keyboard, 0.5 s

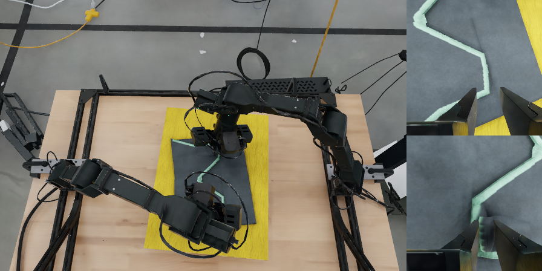R 44 905 371, -20 93 -31, -95 -26 -19, 12. L 34 870 175, 36 85 38, 93 -31 -19, 20. Camera 1040, 0 91 42, 100 0 0

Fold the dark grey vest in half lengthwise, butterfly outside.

R> x12 L> d8 f5 w3 k1 q1 l1 x1
